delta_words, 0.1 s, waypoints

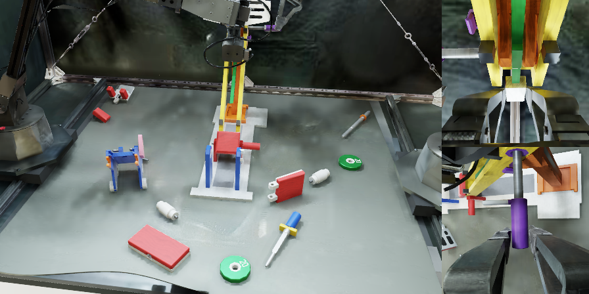R 137 332 1004, -54 79 -28, 10 39 91, 13. L 47 292 1047, 11 24 96, -99 1 11, 21. Camera 587, 0 56 83, 100 0 0

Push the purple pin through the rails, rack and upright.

R down 1 tipaway 0 close 7 L right 0 tipaway 0 close 21
